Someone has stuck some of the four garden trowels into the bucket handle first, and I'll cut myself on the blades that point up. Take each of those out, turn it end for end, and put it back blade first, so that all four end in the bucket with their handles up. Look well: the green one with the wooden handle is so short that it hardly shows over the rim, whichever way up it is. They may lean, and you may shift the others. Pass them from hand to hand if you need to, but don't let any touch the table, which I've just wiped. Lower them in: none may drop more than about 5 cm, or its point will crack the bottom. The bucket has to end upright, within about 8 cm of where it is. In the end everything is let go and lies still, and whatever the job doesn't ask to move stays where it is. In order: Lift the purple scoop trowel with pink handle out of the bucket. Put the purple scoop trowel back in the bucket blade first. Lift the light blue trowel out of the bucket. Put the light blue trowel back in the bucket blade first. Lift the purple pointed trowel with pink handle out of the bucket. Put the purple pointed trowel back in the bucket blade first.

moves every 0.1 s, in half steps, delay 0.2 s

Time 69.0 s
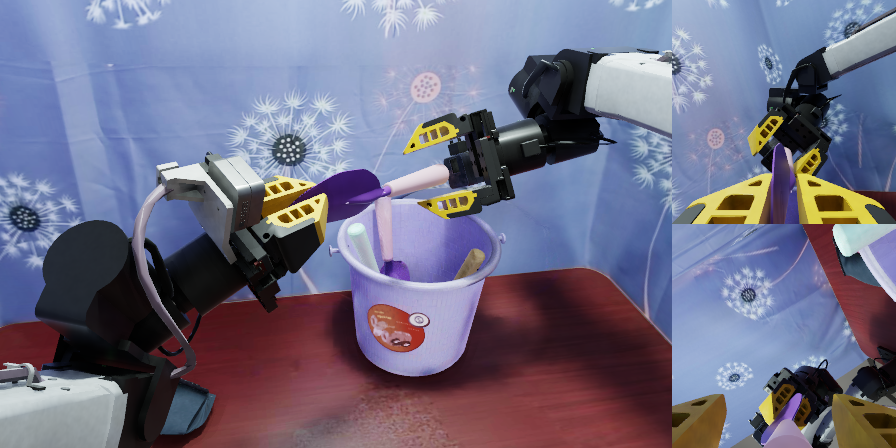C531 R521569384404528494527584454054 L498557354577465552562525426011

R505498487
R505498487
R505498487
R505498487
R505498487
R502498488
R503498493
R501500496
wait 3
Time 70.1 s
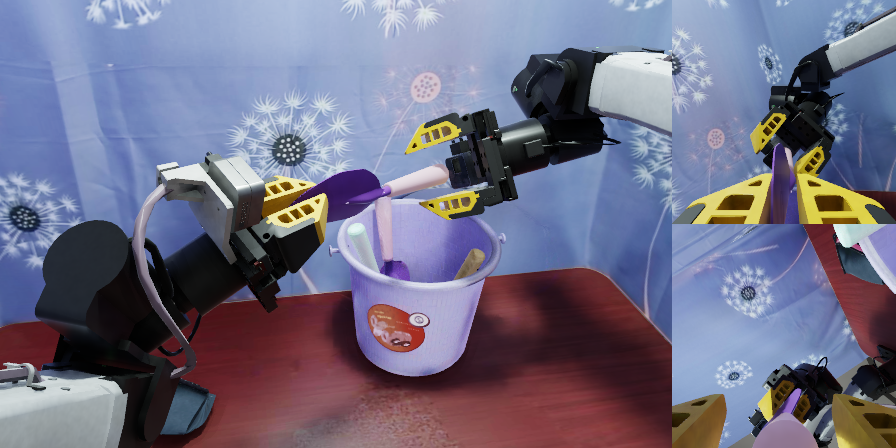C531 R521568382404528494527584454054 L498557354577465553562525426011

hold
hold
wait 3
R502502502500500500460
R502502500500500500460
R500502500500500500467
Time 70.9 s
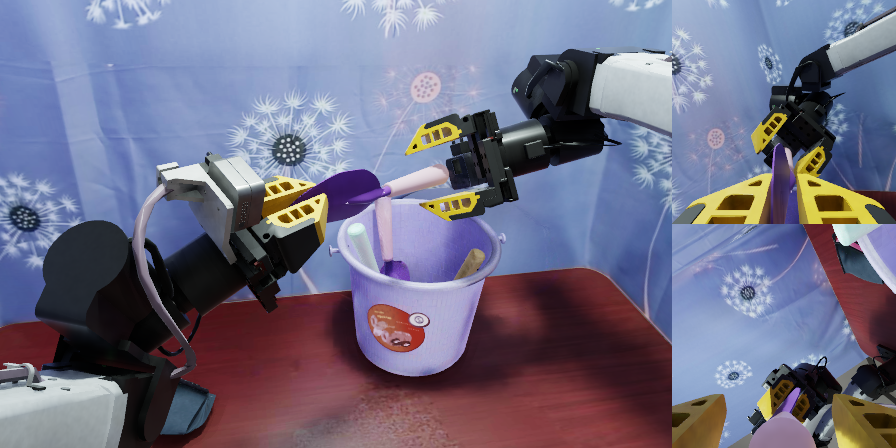C531 R521568382404528494527584454044 L498557354577465553562525426011

R502500502500500500476
R502500502500500500476
R502500502500500500476
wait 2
L502502498500502500524
L502502498500502500524
L502502498500502500517
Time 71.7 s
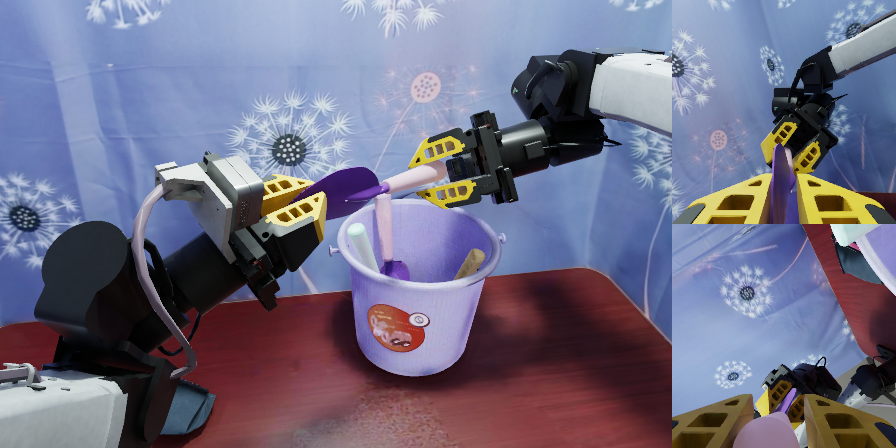C531 R521569382404528494528584454025 L498557354577464553563526426013

R500498502
R500496502
R500496502
R500496502 L482498486501504504513
L462496476502506509513
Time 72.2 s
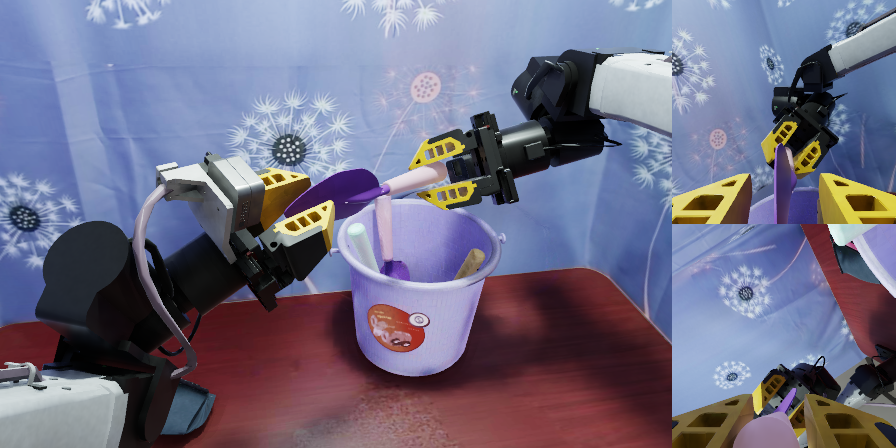C531 R521569382404528494528584454025 L498557354577464553563526426033

R510490512514502492490 L450494454503512515506
R520480522528504483490 L453492434503518519500
R526474533543506478490 L478498443499518514500
R533478543548506474490 L499504461497516507500
R538486546546508470490 L508510481493512503500
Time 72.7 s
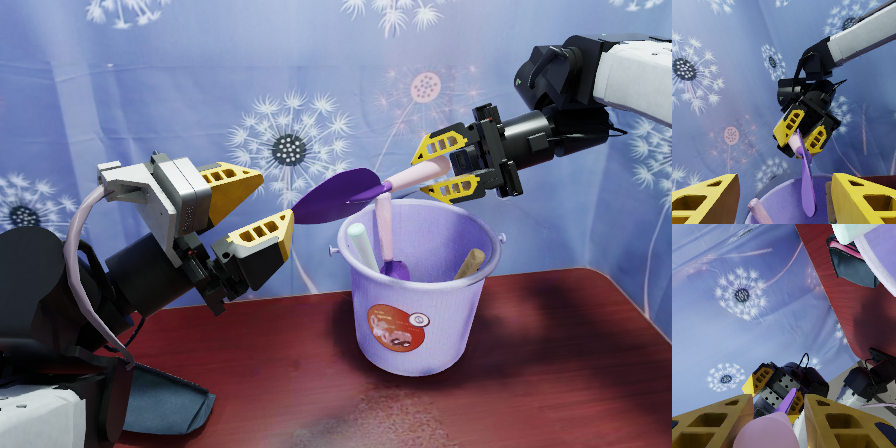C531 R522566382406533496532586460025 L487555350579468551560533427046

R538484548547508468490 L504506491494506501500
R539488550545508468490 L501500494
R541492553543508467490 L499498496
R543492553543508465490 L499496496
R541494551543508465490 L499496496
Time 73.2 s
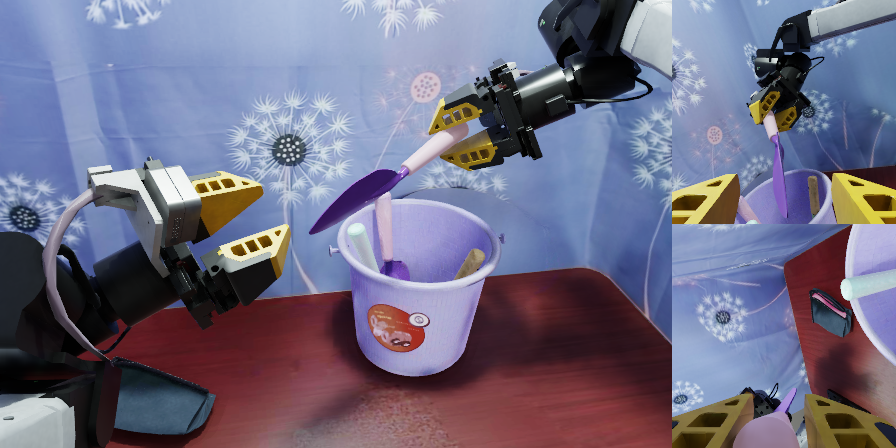C531 R528560389413548512546588486025 L488556346583471547555533423046

R542494549543506465490 L499496496
R544496549544506463490 L499496496
R542500547544506463490 L499496496
R541506542542506463490 L499496496
R540508536542504461490 L498496498
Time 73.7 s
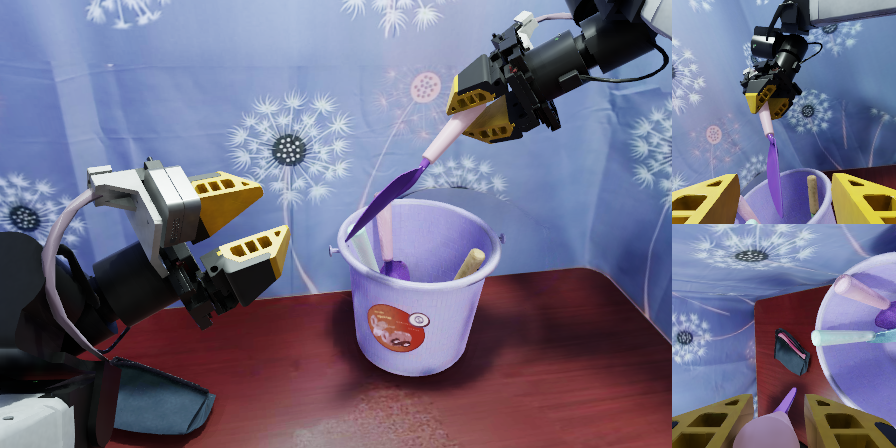C531 R535557396424558529563577509025 L488557346583471547555533423046

R538508525542502461490
R532512516542500459490
R527518509543498457490
R520526504539496456490
R514532501537496456490
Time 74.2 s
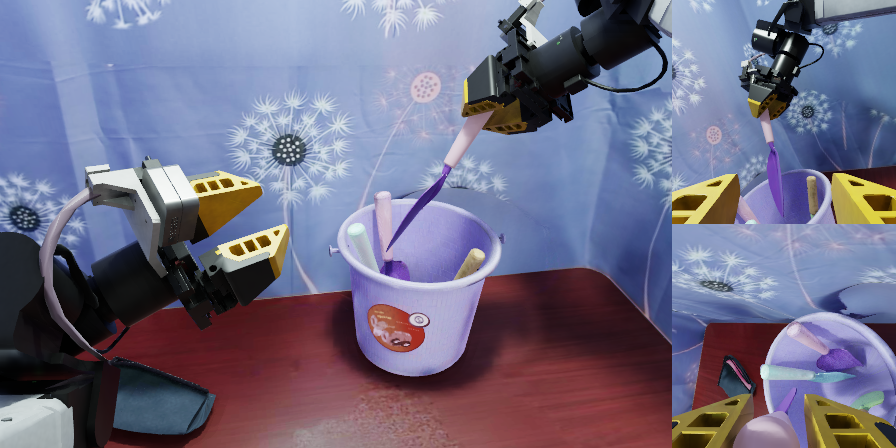C531 R541559403438563546578557527025 L488556346583471547555532423046

R512530502537496456490
R512528502537496454490
R512526500527498466490
R512524500514502478490
R512520502508504487490
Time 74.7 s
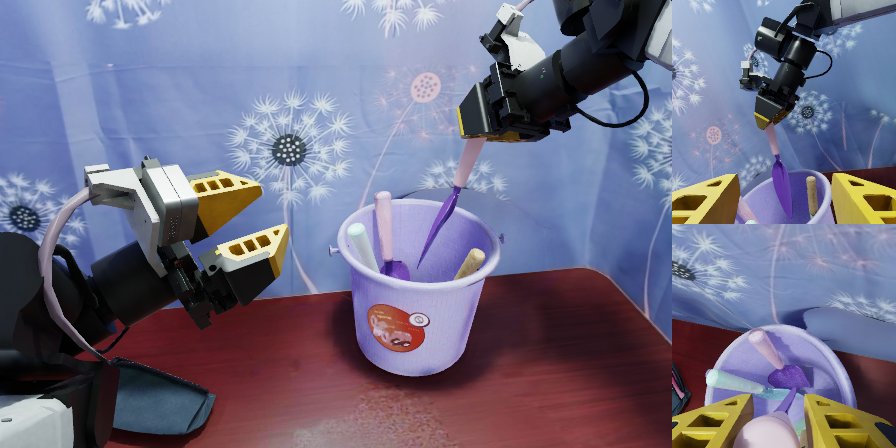C531 R542564404450564558586530541025 L488556346583471547555532423046

R506518503505504493490
R502516500505504495490
R502514498
R502510498
R502502498
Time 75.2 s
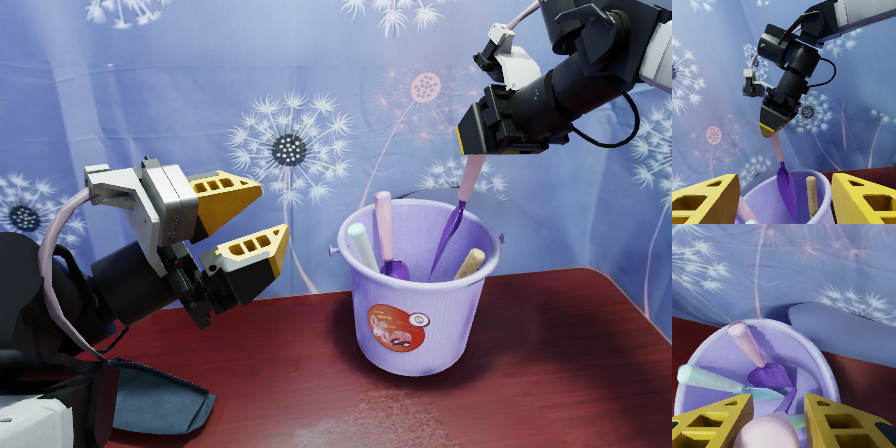C531 R544568405455565561588521543025 L488556346583471547555532423046

hold
R502496498
R502496498
R502496498
hold
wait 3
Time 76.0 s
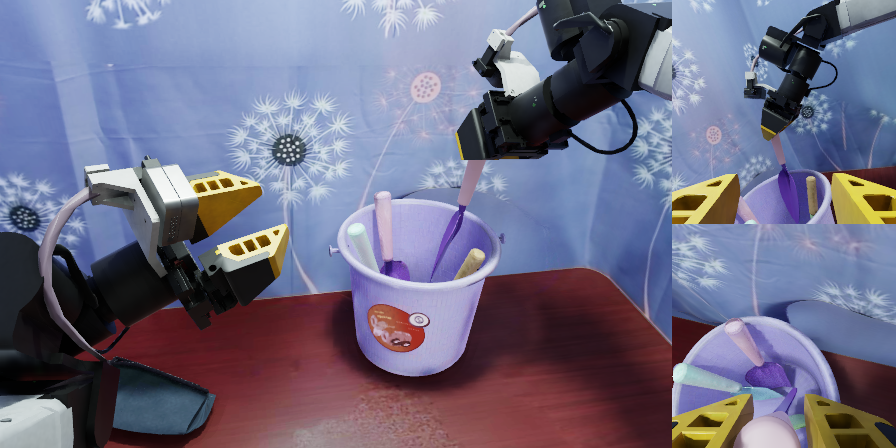C531 R544570404456565561588519543025 L488556346583471547555532423046

hold
hold
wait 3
R498530502498500502490
R495560503
R496558499494502501490
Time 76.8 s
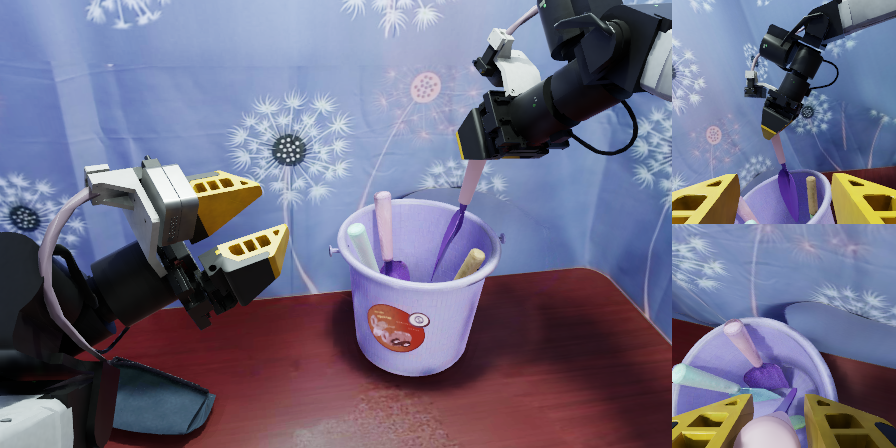C531 R544569404456565562589518543025 L488556346583471547555532423046

R495560495492502500490
R494550499
R496552499
R498536498
R498528498
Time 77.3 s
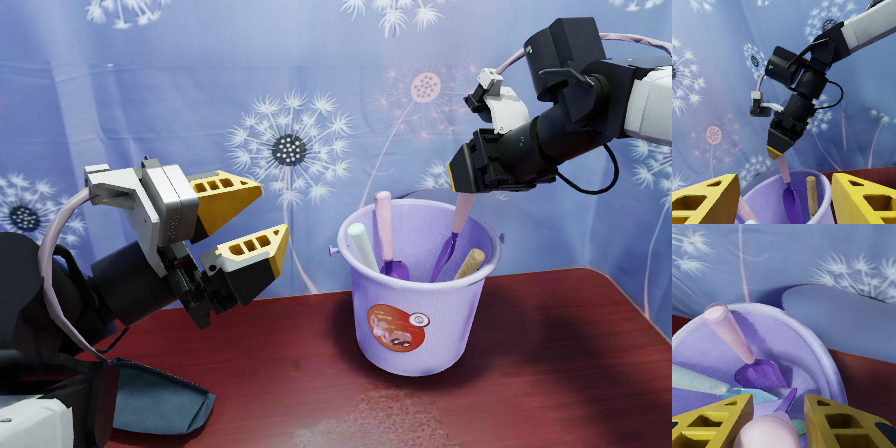C531 R543580405456565562588519543025 L488556346583471547555532423046

R498522500
R498524500
R498522498
R498520500
R498518500
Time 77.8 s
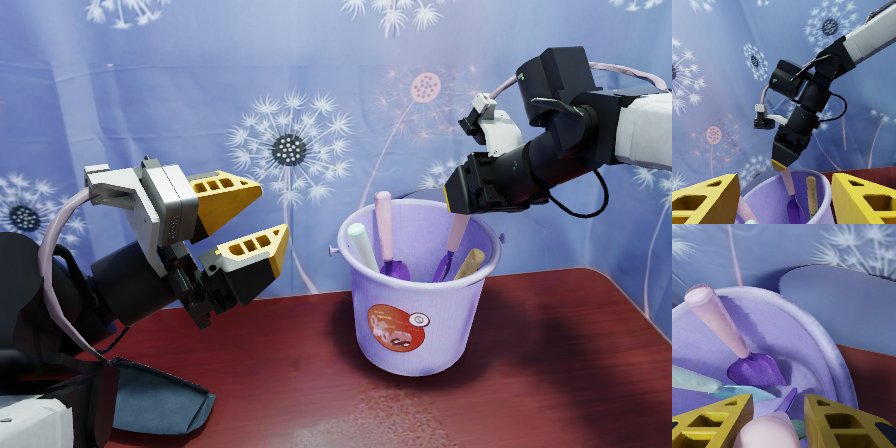C531 R542588405456565562588519542025 L488556346583471547555532423046

R498516500
R498518500
R498514498
R500508500
hold
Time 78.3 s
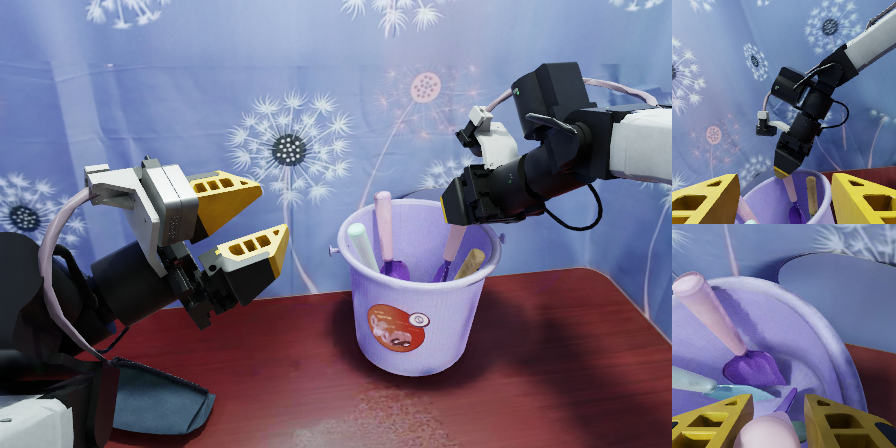C531 R541592404456565562588519542025 L488556346583471547555532423046

hold
hold
R500500500500502502535
R500500500500502502535
R500502500498502502525
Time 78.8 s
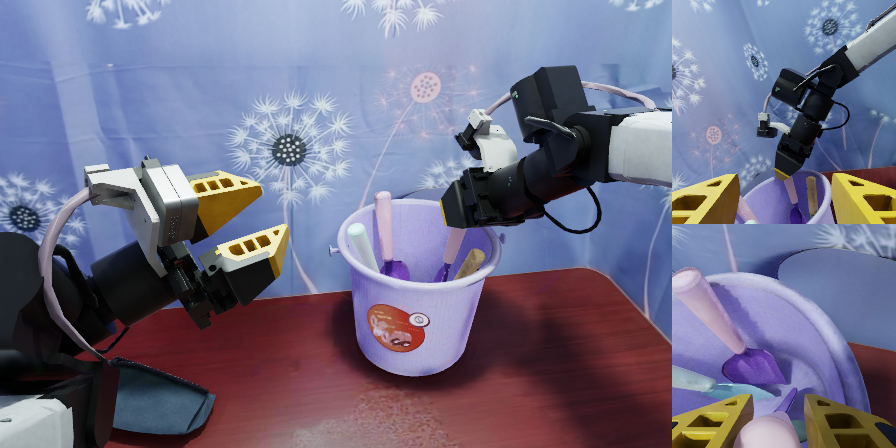C531 R541592404456565562589520542029 L488556346583471547555532423046

R500506498
R500506498
R500506498
R509478506
R518448514500502500500
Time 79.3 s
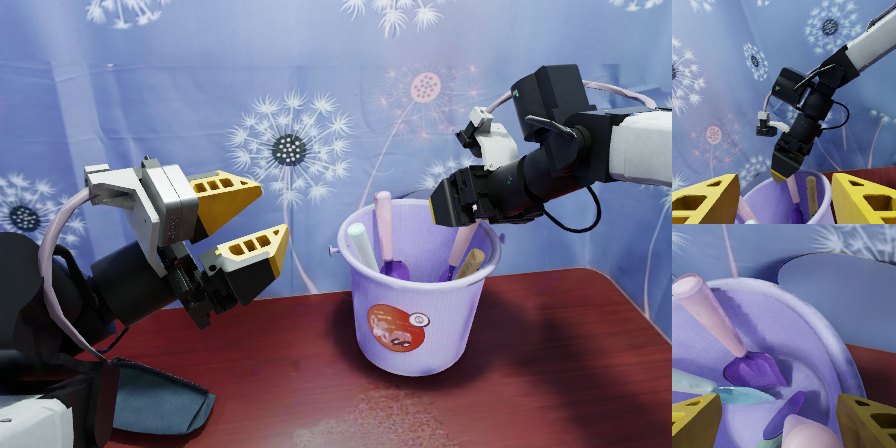C531 R541592405456565562589520542059 L488556346583471547555532423046

R514402531506504503500
R510372547511504506500
R507414540507504505500
R505468527
R505506515494502501500
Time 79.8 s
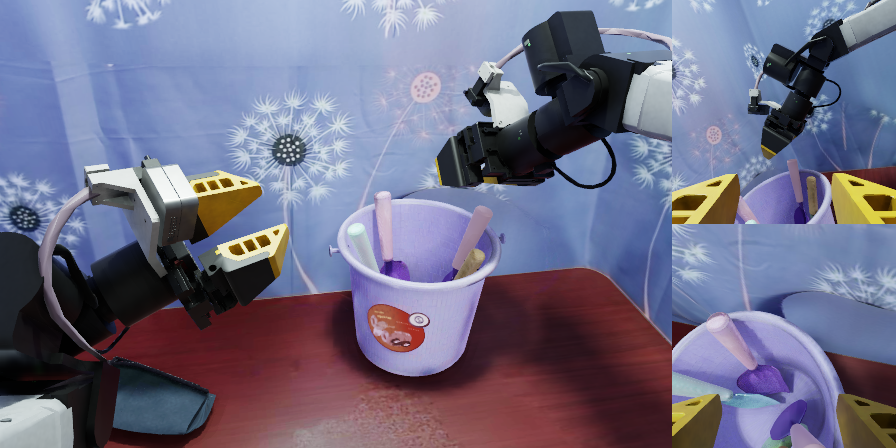C531 R542576407456563564589520541059 L488556346583471547555532423046

R506512513492500500500
R506506513
R505500515
R506498513
R506500513
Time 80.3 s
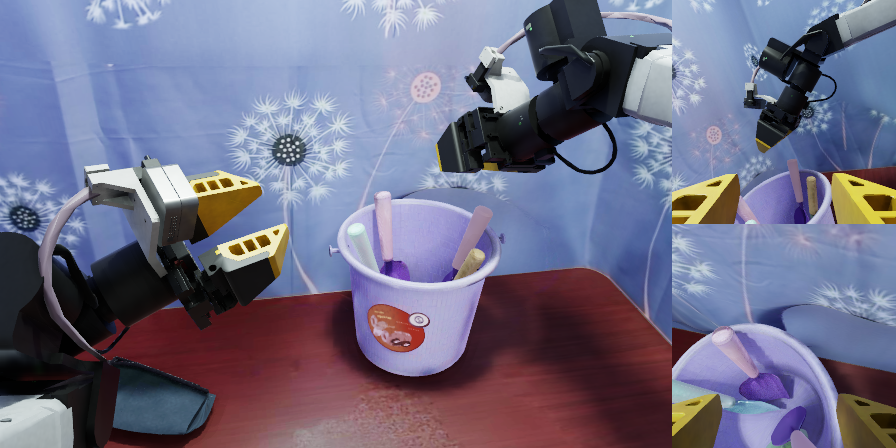C531 R542575407457563564589520540059 L488556346583471547555532423046

R506500513
R506500513
R506500513
R506500513
R506500513
R502502511
R501502506
R500500502
hold
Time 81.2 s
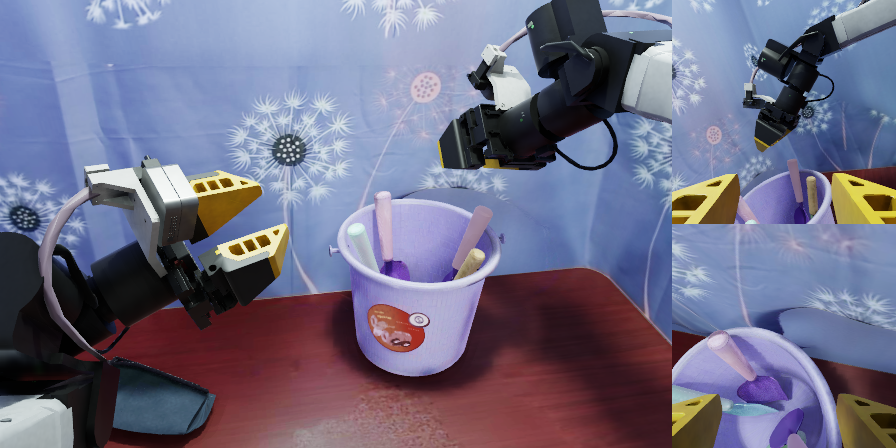C531 R543575409456564564589521540059 L488556346583471547555532423046

hold
hold
hold
hold
hold
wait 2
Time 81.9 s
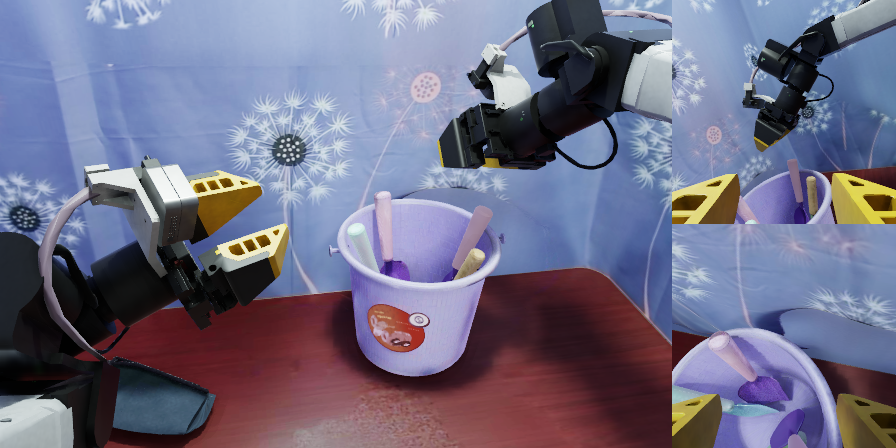C531 R543575409456563564589522540059 L488556346583471547555532423046

hold
hold
hold
hold
hold
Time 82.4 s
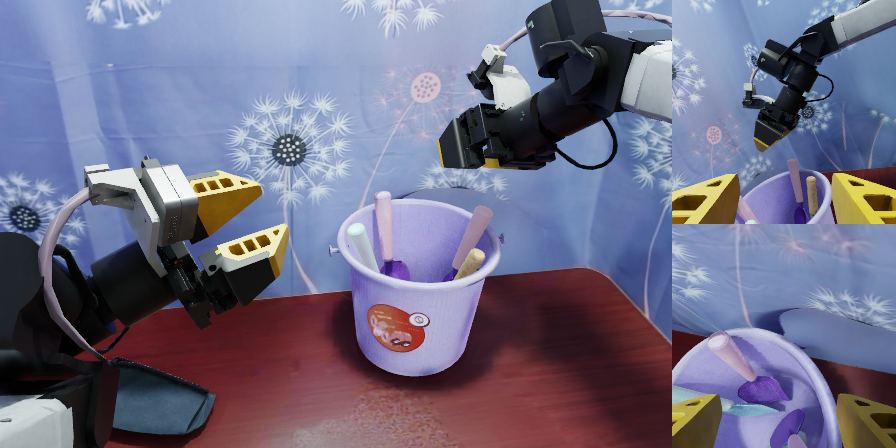C531 R543575409456563564589522540059 L488556346583471547555532423046

done
